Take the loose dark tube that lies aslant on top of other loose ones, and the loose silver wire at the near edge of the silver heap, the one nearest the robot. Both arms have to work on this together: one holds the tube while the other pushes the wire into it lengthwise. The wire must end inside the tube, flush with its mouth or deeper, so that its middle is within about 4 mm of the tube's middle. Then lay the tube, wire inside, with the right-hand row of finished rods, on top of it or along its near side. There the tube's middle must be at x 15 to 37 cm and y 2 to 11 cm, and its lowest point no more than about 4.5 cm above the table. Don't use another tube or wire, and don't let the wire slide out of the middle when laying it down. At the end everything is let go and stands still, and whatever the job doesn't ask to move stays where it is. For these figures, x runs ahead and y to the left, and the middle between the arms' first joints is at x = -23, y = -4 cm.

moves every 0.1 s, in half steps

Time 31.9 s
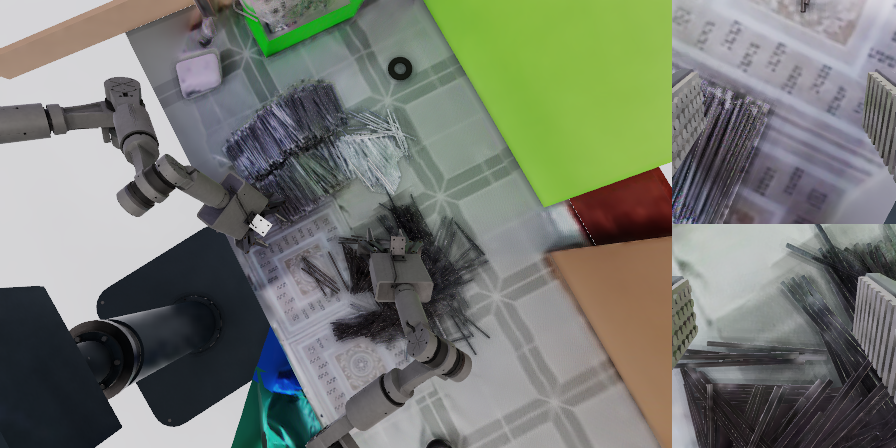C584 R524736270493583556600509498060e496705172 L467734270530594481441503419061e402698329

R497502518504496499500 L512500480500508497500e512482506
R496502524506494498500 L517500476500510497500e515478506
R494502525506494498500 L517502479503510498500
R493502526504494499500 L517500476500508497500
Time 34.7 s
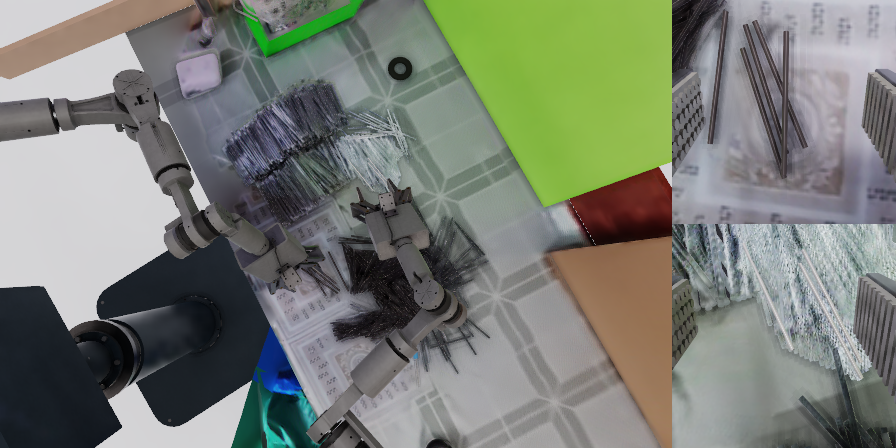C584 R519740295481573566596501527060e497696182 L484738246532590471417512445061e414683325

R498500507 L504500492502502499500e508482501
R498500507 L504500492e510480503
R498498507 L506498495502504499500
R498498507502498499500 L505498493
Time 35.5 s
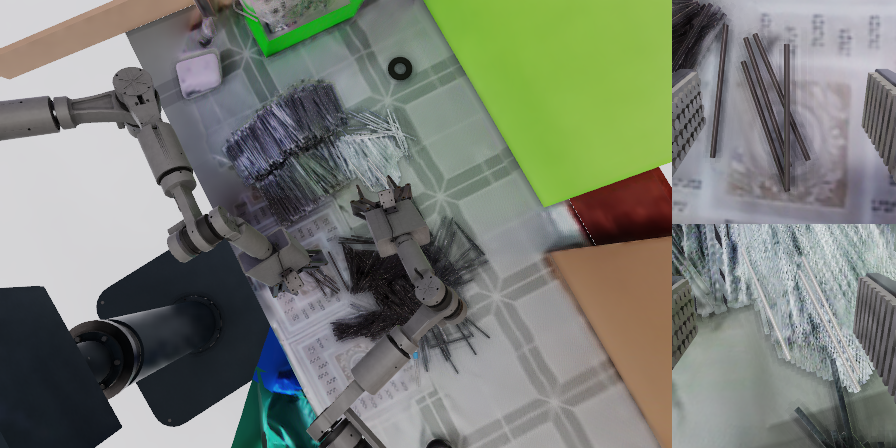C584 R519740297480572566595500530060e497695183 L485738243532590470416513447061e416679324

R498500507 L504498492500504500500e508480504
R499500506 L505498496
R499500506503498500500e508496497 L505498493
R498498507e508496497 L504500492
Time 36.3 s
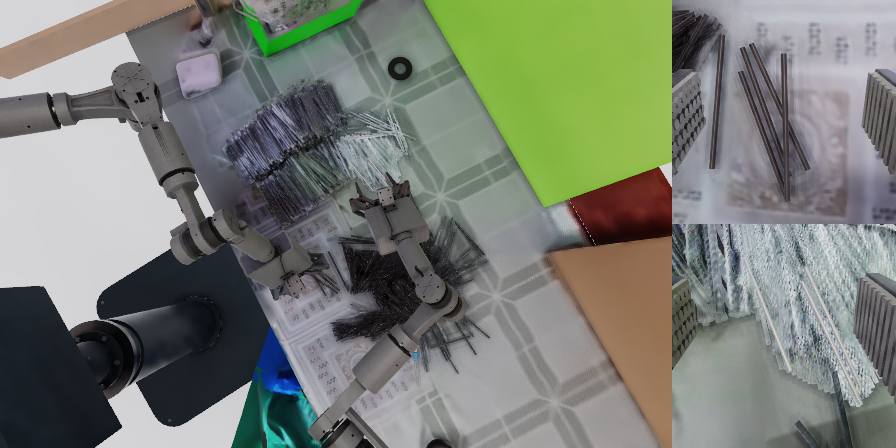C584 R519740299478571567595500531060e498694183 L486738242531590470415513449061e417676325

hold
hold
hold
hold
R495508507500500500465 L503512498500500497464
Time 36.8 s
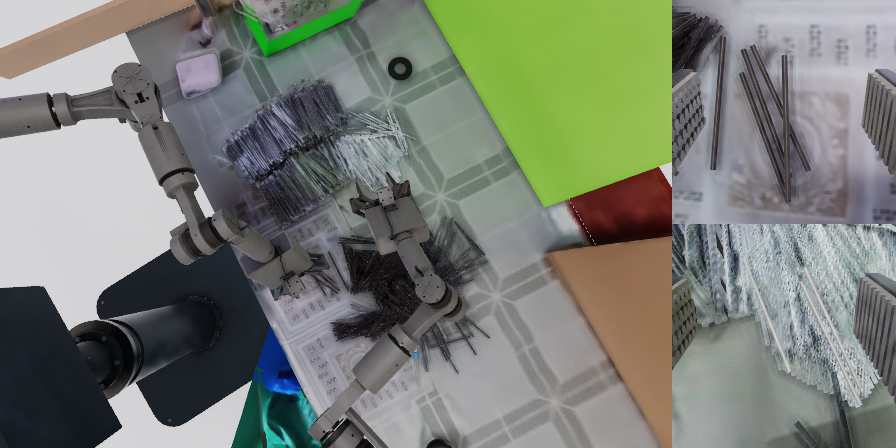C584 R519740299479571567595500531060e498694183 L486738242532590470415513449061e417676325

R490514516500500500465 L509522495500500497464
R487516518500498500473 L509528495500498500474
R485514517500498500493 L508526497501498502494
R490508510500498500508 L503516498501500502509
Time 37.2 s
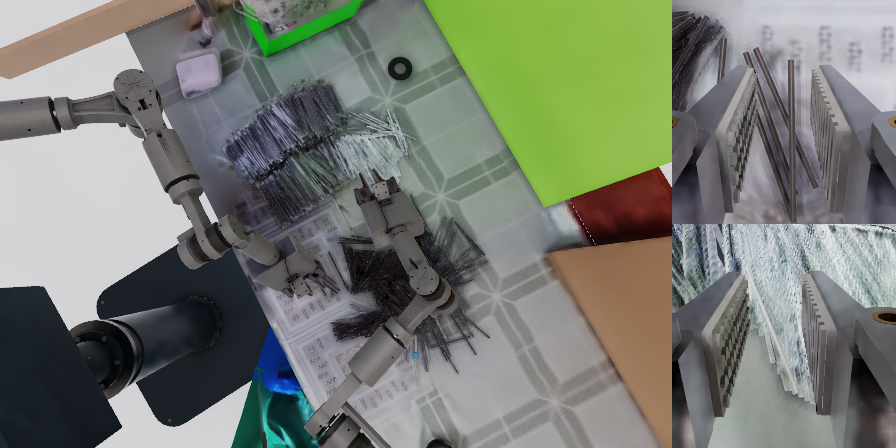C584 R516743302478571567595500531022e496693185 L488743241533590471416514448022e417678323

R493510508 L504512499
R495514509 L506518498500498500500e501494502
R492514509 L503520498e501494502
R493512508 L503518500
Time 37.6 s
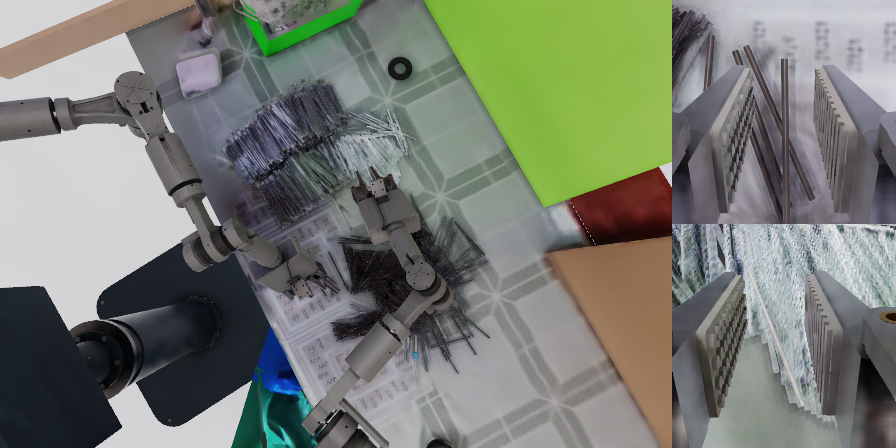C584 R515746304478571567595500532023e495693187 L489747241532590471416514448024e417678322

R495512507 L504514499
R495512507 L503514498
R495508507500498500500e508490501 L502512499
R497508502e510490500 L502512499
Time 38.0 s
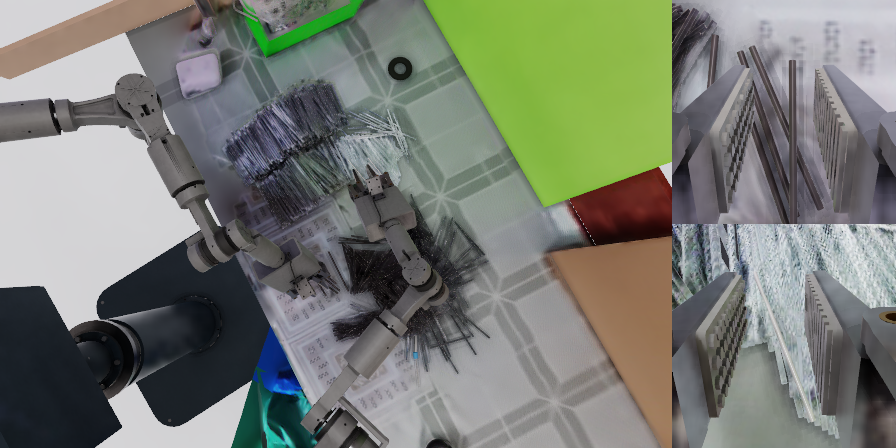C584 R514748305477571567595500533023e495692188 L490749241533590471416514447024e417679321

R500508500 L502510499e504490505
R498508501 L500510500e503488508
R498508501 L502508503500498500500
R501508502 L502506499
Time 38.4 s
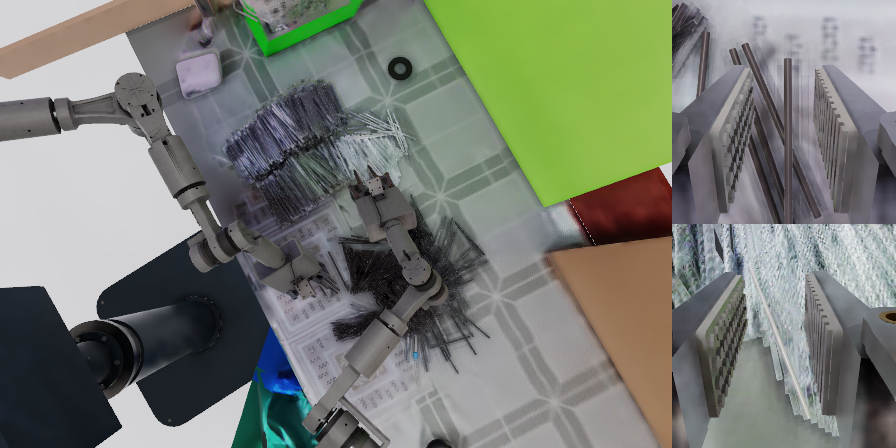C584 R514750305477571567595499533023e495692188 L490751240533590471416514447024e417678321

R501508502 L500508500
R498506501 L500508500
R498504501 L500506500
R498504501 L500504500e504488505
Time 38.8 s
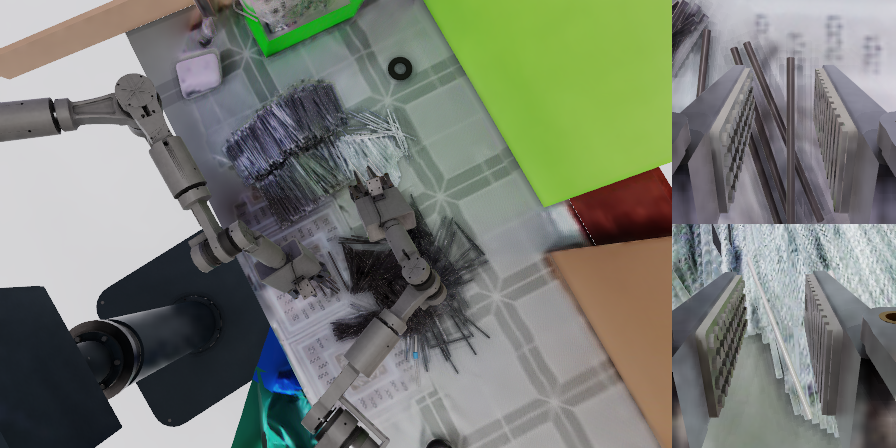C584 R514751305477571567595499533023e495691188 L490752240533590471416513447024e417678321

R498504501 L500506500e505486506
R498504501 L502504503
R498504501 L501504502
R500504500e508494497 L500504500
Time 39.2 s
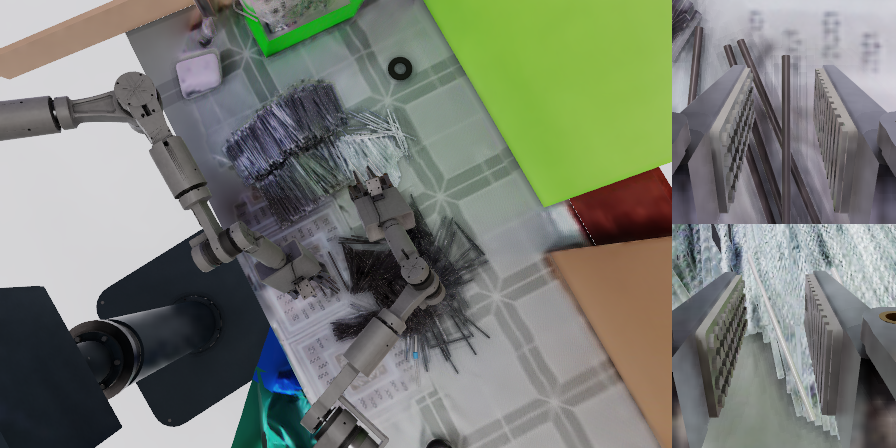C584 R513752306477571567594500533023e495691188 L490753240533590471416513447024e418677322

R500504500e508494497 L500506500
R500506500 L500506500
R500506500 L500504500
R498504501 L502504499e504488502
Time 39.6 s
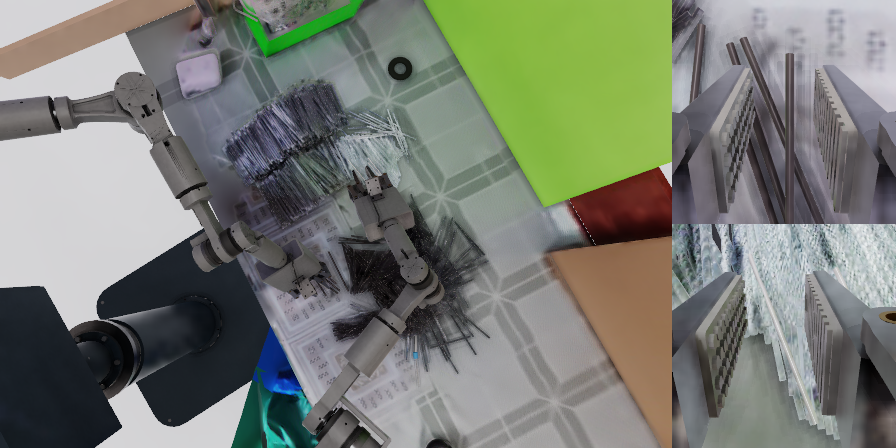C584 R513753306477571567595500533023e495691188 L490754240533590471416513447024e418677322

R498504501 L502504499e505486503
hold
hold
hold
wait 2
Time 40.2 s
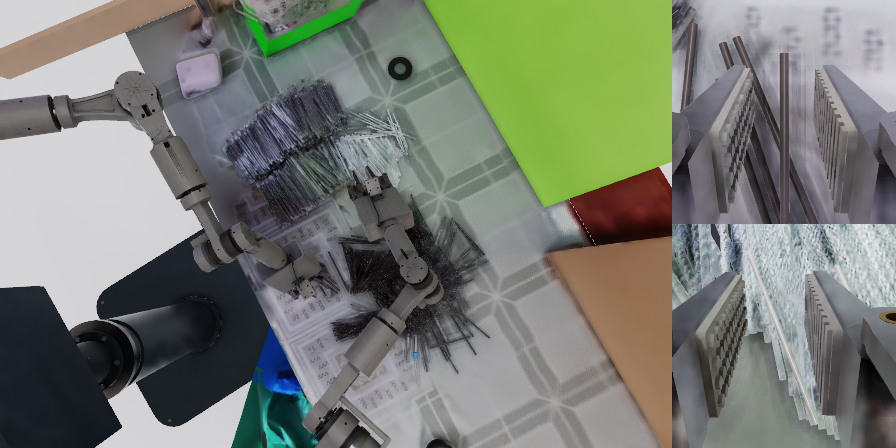C584 R513754306477571567595500533023e495691188 L490755240533590471416513447024e418676322

R502502499500500500477 L502502499500500500491
R504506499500500500477 L503504498500500500491
R504506499500500500486 L503504498500500500493
R503506498 L503502498
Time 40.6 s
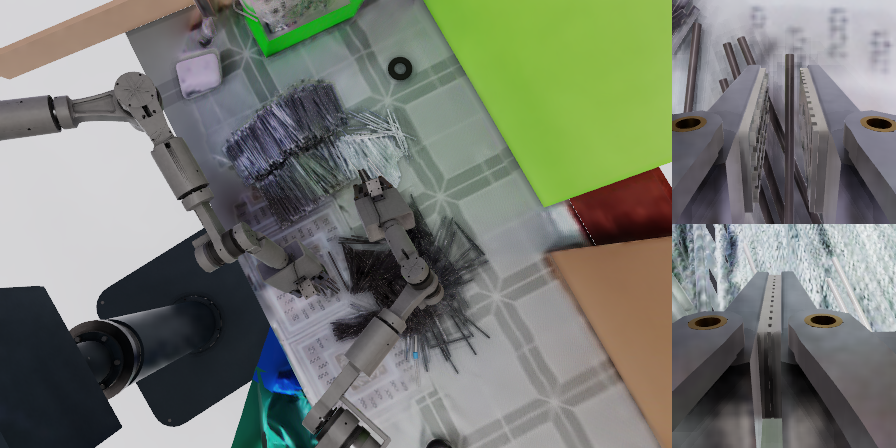C584 R514755306477571567594499533000e495691188 L491755240533590471417513447012e418676321

R502504499 L502502499
R502504499 L500504497
R502504499 L502504499
R502506499 L502504499e504486502
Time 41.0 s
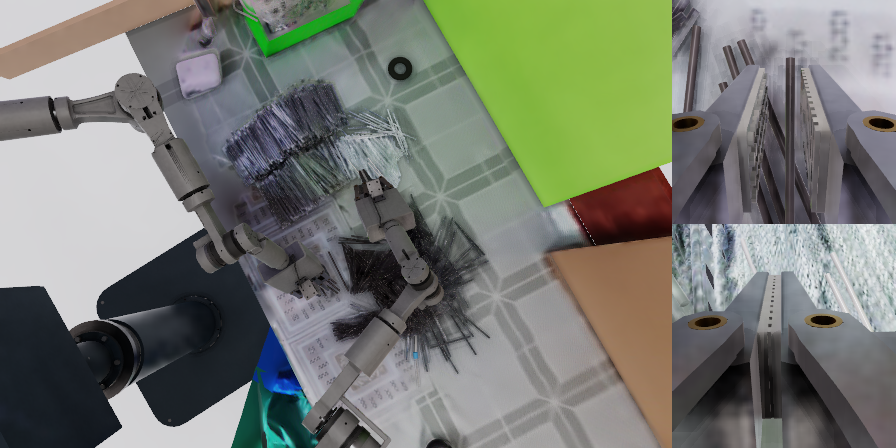C584 R514756305477571567594499533000e495691188 L491756239533590471416513447013e419676321

R502506499 Le506486501
hold
R502502499 L500502500
R502504499 L500504500500498500500
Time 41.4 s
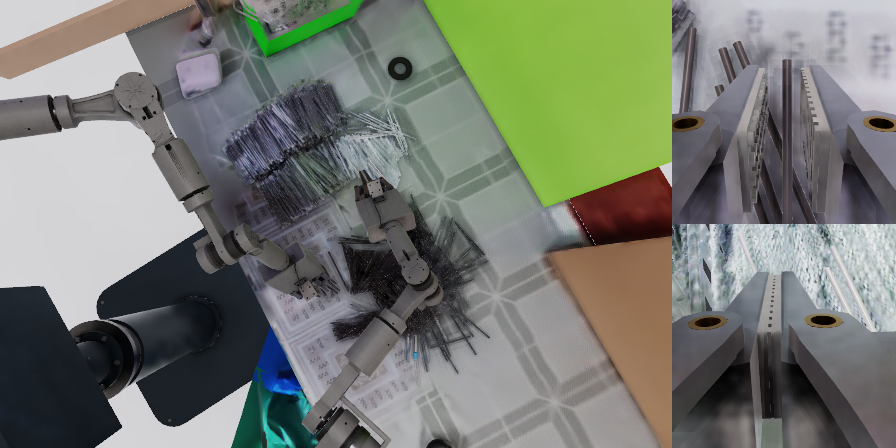C584 R515756305477571567594499533000e495691188 L491756239533590471416513447013e419675321

R500506500 L500504500
R502506499 L500504500
R502506499 L502504499
Le506486501
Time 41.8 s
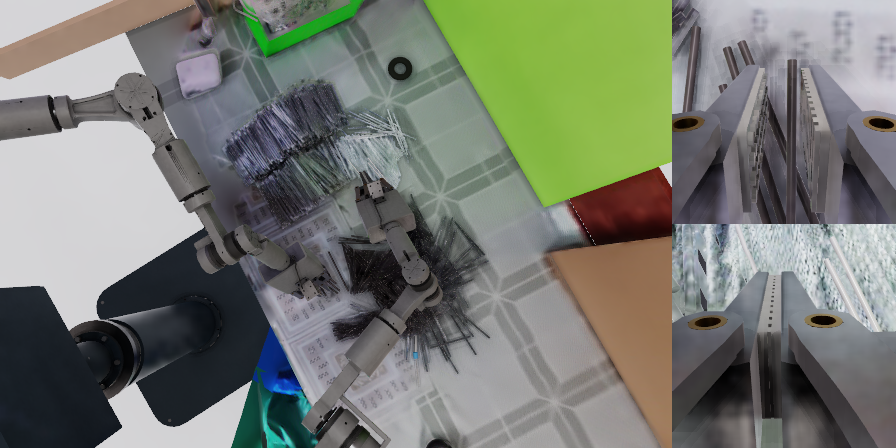C584 R515757305477571567594499533000e495691188 L491757239533590471417513446013e419675321

Le504486502
hold
hold
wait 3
R500502500 L500502500
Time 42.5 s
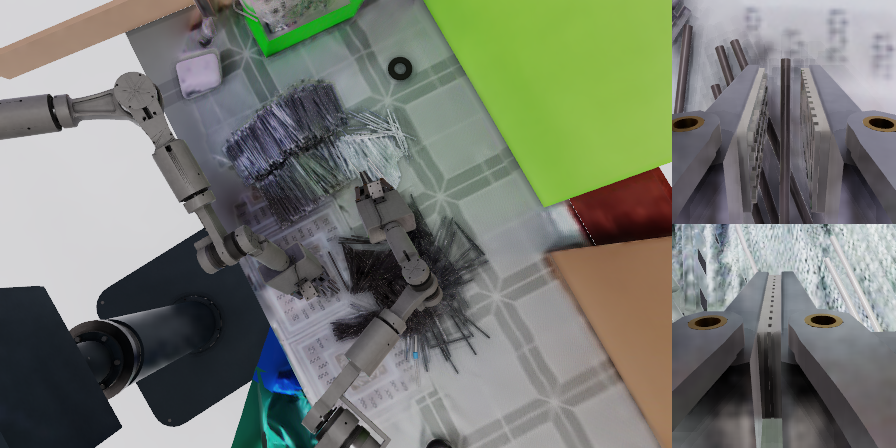C584 R515758305477571567594499533000e495690188 L491757239533590471417513446013e420674320

R500504500 L500504500
R500504500 L500506500
L498504501
hold
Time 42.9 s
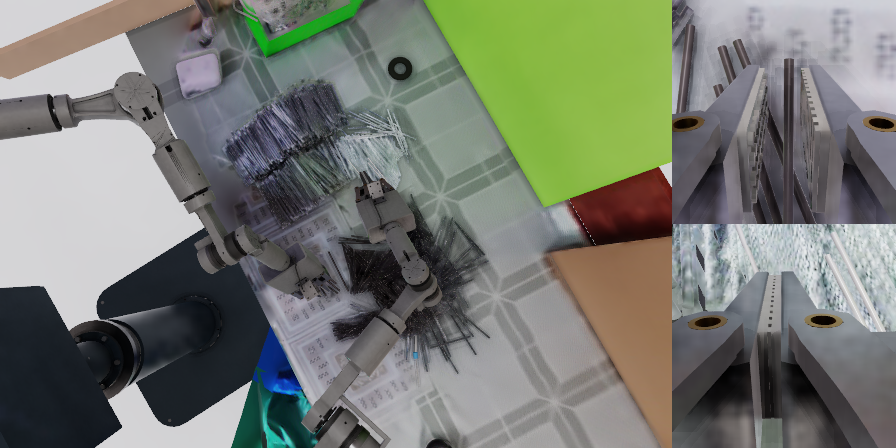C584 R515758305477571567594499533000e495690188 L491758239533590471417514446013e420674320

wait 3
R498502501 L500502500
R498504501 L500504500
R500504500 L500504500
R500504500
